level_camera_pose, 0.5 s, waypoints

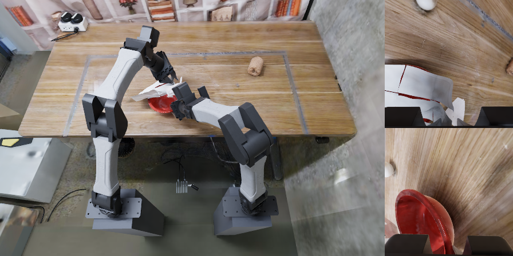R -100 812 516, -27 77 58, 40 64 -66, 10. L -85 710 593, 38 85 36, 81 -49 32, 21. Camera 858, -1 89 46, 100 1 0
R475703379473577558540564434010 L479677398538585536581451532021

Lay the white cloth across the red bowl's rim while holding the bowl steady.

R475703379473577558540564434000 L480684400538586534581451533000
